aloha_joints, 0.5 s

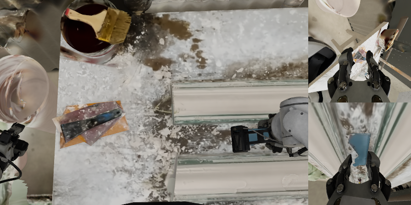R joints 25 -19 -44 -113 -34 -41 55, 320 -336 28, -1 0 -100, 100 3 -1, 44. L joints 103 -82 -118 -132 32 57 -71, 340 340 94, 62 -18 -76, 73 -23 65, 37. Camera 210 -12 1086, 20 -1 -98, -3 -100 0
[1.799, -1.435, -2.067, -2.302, 0.555, 1.000, -1.243, 0.31, 0.445, -0.338, -0.770, -1.981, -0.589, -0.717, 0.957, 0.37]

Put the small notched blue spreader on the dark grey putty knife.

[1.799, -1.435, -2.067, -2.302, 0.555, 1.000, -1.243, 0.31, 0.504, -0.345, -0.749, -2.033, -0.504, -0.716, 1.034, 0.28]
